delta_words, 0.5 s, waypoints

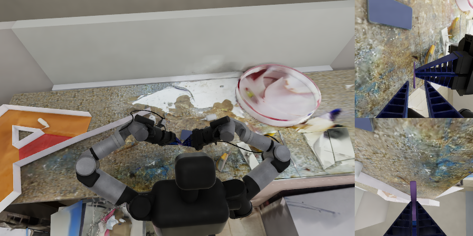R 19 1004 510, -71 70 6, 8 16 -98, 8. L -13 981 506, 69 71 15, 72 -69 -4, 27. Camera 1166, -2 82 57, 100 2 0

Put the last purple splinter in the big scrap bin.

R right 0 close 8 L right 6 down 10 away 2 tipleft 1 close 27
